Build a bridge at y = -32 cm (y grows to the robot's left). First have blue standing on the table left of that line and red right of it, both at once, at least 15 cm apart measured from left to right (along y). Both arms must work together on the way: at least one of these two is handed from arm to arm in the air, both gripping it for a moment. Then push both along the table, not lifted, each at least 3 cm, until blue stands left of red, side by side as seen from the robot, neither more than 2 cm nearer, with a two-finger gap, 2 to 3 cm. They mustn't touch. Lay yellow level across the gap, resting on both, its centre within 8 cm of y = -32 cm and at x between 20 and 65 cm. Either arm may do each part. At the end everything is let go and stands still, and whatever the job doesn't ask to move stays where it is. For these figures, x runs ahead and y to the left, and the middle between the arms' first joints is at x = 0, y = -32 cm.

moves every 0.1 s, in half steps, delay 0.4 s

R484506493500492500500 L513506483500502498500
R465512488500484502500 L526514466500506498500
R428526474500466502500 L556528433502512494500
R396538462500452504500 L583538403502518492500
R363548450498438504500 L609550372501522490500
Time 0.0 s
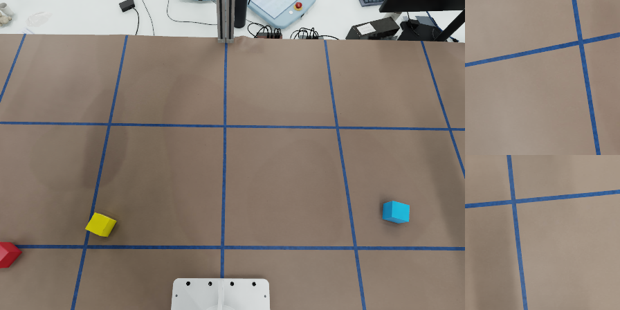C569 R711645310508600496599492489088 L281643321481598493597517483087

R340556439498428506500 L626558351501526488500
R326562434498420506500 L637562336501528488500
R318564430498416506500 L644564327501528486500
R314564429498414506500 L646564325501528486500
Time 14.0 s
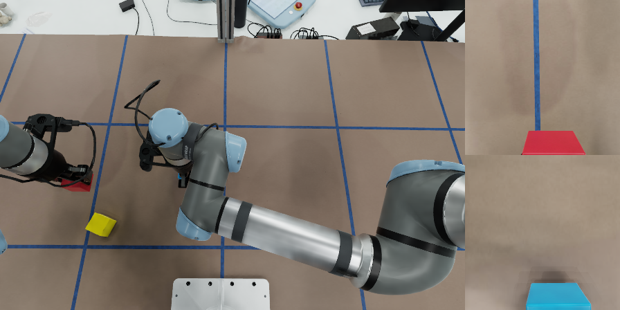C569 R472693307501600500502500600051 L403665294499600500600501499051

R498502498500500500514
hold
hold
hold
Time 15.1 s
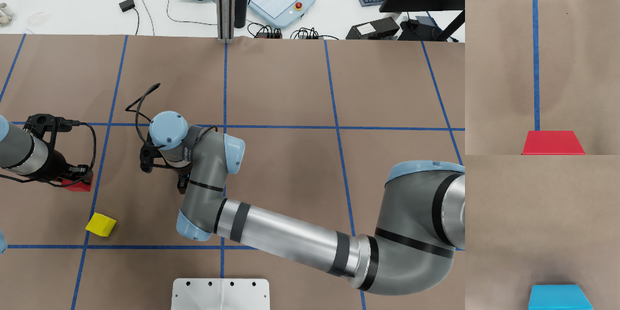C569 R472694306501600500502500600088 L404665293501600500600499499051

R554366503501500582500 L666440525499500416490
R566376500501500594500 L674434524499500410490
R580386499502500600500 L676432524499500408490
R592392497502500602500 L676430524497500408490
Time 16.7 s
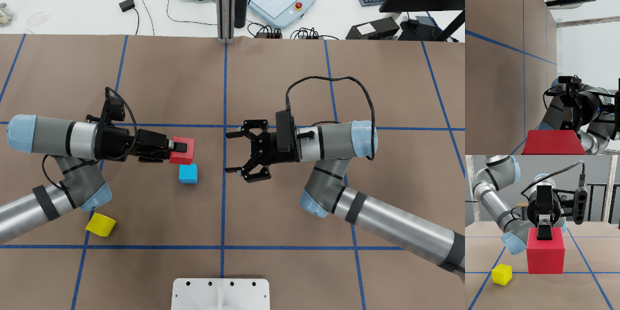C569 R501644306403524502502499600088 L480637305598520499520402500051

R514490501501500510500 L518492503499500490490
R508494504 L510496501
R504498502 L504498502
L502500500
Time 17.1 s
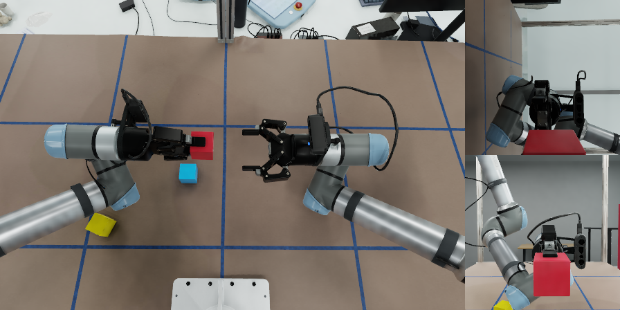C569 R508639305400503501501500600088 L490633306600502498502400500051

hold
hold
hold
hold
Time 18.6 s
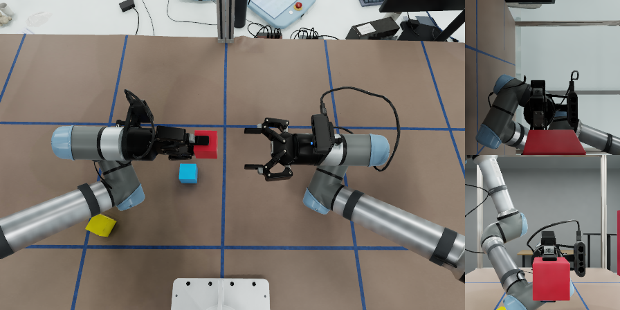C569 R507637306400501502502500600088 L491633306600500498500400500051

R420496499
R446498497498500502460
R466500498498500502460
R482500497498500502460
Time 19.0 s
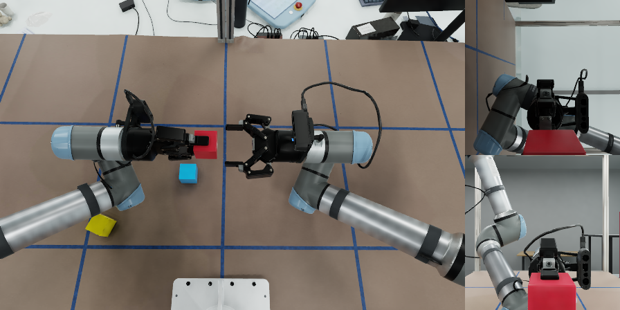C569 R493634307400501502502500600088 L491633306600500498500400500051

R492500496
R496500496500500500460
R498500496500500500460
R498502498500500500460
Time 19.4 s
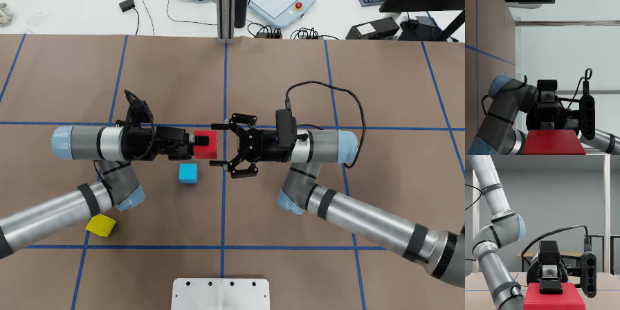C569 R488634307400501502502500600073 L491633306600500498500400500051

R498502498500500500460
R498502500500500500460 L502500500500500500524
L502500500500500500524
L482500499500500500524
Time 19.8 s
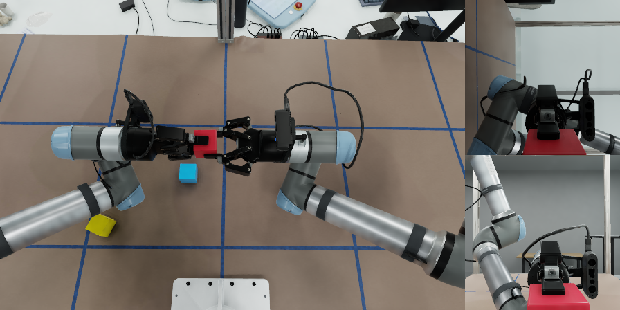C569 R488634306400500502502500600051 L491633306600500499500400500051

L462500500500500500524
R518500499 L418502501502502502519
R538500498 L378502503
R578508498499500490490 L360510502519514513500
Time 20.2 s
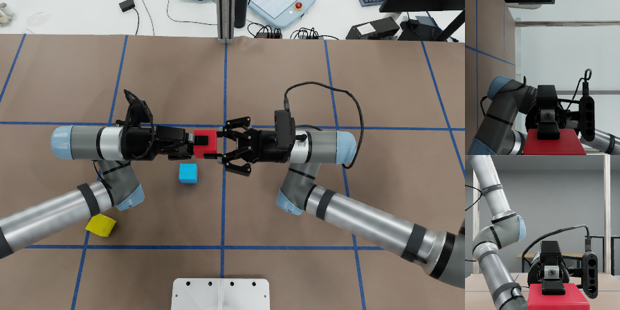C569 R488634307400500502502500600051 L491633306600500499500400500055

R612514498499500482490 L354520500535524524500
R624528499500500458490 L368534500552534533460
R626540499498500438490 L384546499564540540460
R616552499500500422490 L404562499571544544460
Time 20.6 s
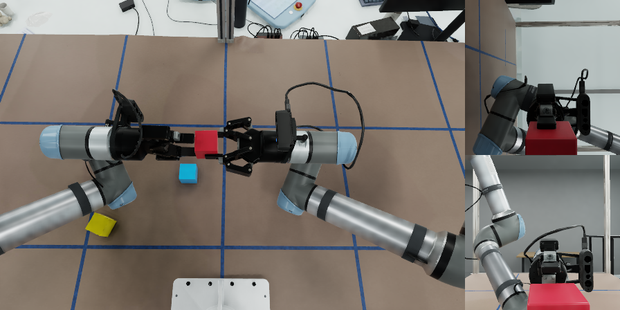C569 R491635306400501502502500600051 L480633306600501498501400499075

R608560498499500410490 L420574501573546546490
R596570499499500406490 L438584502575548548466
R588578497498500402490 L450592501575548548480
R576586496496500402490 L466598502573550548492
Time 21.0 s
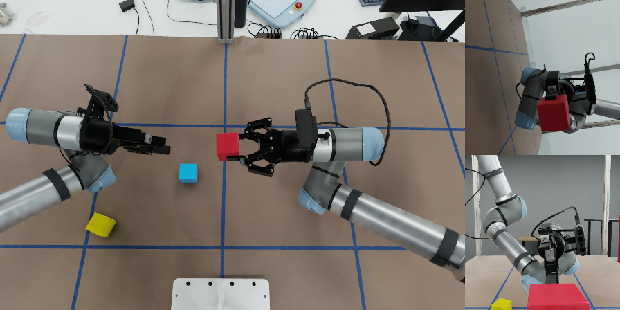C569 R505639306402519502502500600051 L465638306597517485513404476060

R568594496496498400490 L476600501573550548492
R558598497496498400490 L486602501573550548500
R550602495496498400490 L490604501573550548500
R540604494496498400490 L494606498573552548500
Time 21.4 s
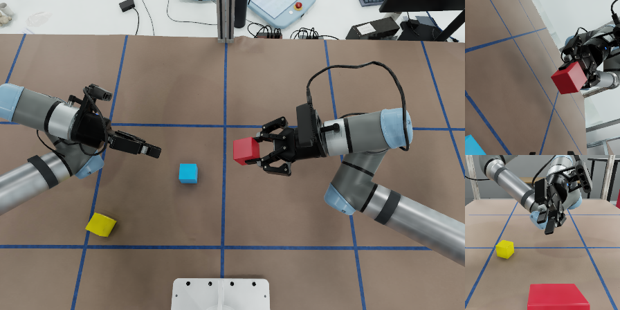C569 R515648307417556502502499600051 L458648306588542477524421444027

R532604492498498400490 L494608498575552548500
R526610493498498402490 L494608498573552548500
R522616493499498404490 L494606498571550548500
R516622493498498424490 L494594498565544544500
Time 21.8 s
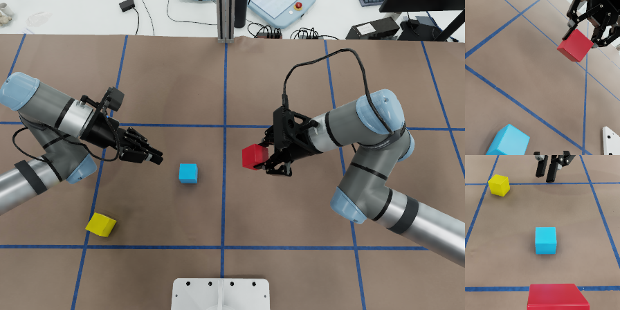C569 R521660307447585501502500600051 L457660307573565478523447419026

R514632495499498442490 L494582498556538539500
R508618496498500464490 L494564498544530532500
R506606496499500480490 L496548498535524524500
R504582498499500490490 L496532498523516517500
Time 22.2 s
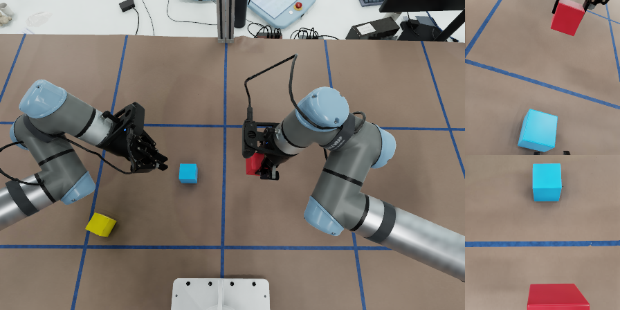C569 R524675307485599501502500600051 L457673308554583488512478403026

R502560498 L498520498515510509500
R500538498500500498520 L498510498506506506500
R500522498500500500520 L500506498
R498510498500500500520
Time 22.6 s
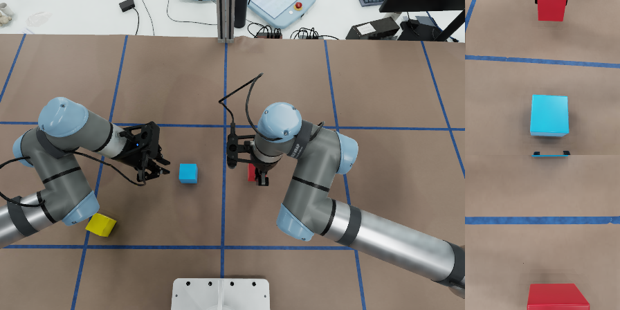C569 R525688306500600500502500600051 L456680308543590498501497400026

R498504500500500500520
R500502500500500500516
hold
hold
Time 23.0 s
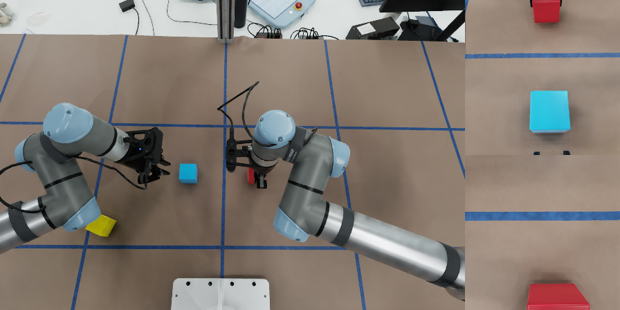C569 R525693306501600500501500600063 L456681307540591499499500400026

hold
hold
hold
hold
